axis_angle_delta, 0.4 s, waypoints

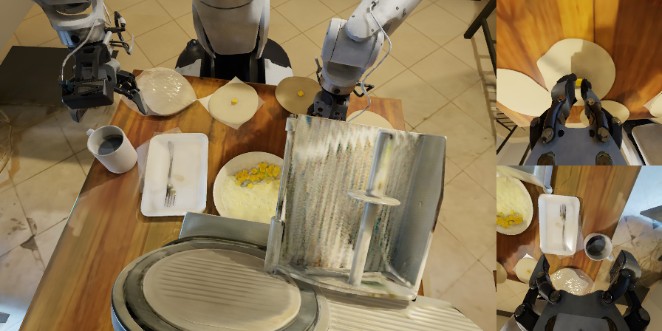R 461 -196 178, 46 7 -88, 14 -99 0, 119. L 390 257 23, 19 -5 -98, -26 -97 0, 7. Camera 813 73 664, -45 0 -89, 0 100 0

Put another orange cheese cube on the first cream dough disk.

right rotation: 0.81 0.12 -0.57 0.1; gripper: 12.0
left position: -0.2 0.0 -0.3; rotation: 0.42 -0.88 -0.22 0.1; gripper: 2.0
